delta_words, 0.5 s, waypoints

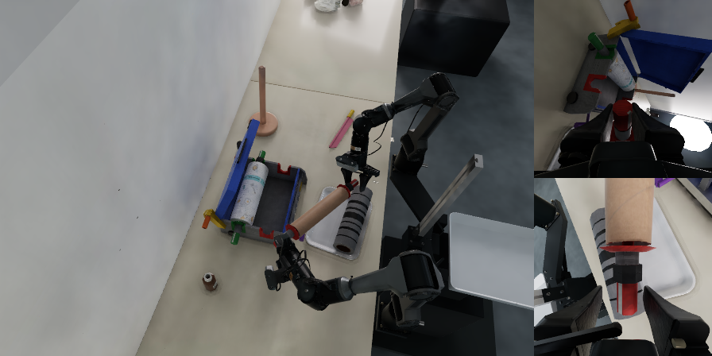R 311 1098 675, 0 84 -55, -66 41 63, 53. L 37 1032 431, -36 44 82, -17 -90 41, 23. Camera 1234, 0 84 54, 100 0 0

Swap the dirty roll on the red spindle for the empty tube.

R left 3 up 6 near 4 tipaway 12 cw 4 tipleft 16 open 1 L left 1 tipnear 10 ccw 2 tipright 8 close 23
